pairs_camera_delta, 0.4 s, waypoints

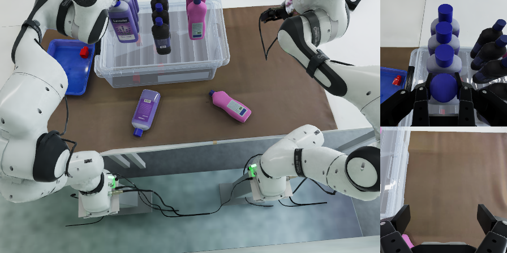R 326 -407 928, -7 -16 98, 99 -11 5, 88. L -285 -486 915, -6 -44 90, 99 -10 2, 38. Camera 1110, -1 -35 -94

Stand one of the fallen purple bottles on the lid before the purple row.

R: position x=+0 y=+0 z=+1 rotation rx=+0.1 ry=+0.0 rz=+0.0 | L: position x=-1 y=+5 z=+19 rotation rx=+0.2 ry=+0.2 rz=+0.0 grip=-38
